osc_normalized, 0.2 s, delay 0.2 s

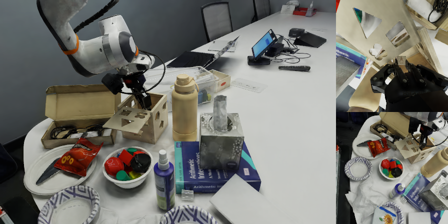R 589 199 104, 17 -17 -97, 38 92 -9, 29. Camera 69 -349 558, 65 55 -53, 63 -78 -4

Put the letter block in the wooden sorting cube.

[0.002, -0.007, -0.029, 0.000, 0.000, 0.000, 1.00]
